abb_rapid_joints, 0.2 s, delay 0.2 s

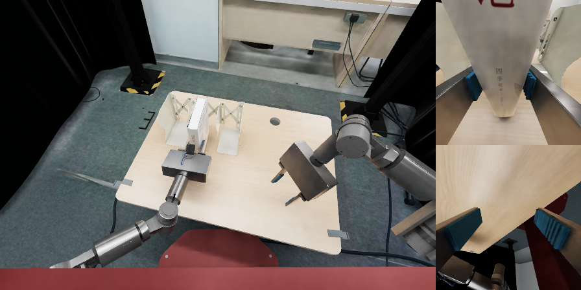R joints 139 -72 35 87 66 -93 -58, 305 -206 111, -13 31 -94, -92 -39 0, 74. L joints -89 -101 140 -61 97 40 -102, 499 80 102, 94 -18 -29, -19 -98 -1, 39. Torso joints 55. Base. Head 0 56. Camera 60 1 748, 55 0 -83, 0 -100 0
T_ROB_R: MoveAbsJ [139.0,-72.0,34.7,87.4,66.4,-93.3,-58.3], vmax, fine, tool0;
T_ROB_R: g_MoveTo 74.0;
T_ROB_L: MoveAbsJ [-88.7,-101.1,139.5,-61.0,97.4,40.1,-102.3], vmax, fine, tool0;
T_ROB_L: g_MoveTo 39.0;
Set_torso [54.9];
Set_base [0.0,0.0,0.0];
Set_head [0.0,55.9];

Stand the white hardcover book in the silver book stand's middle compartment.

T_ROB_L: MoveAbsJ [-92.1,-102.1,139.2,-55.9,98.3,39.8,-105.7], vmax, fine, tool0;
T_ROB_L: g_MoveTo 0.0;
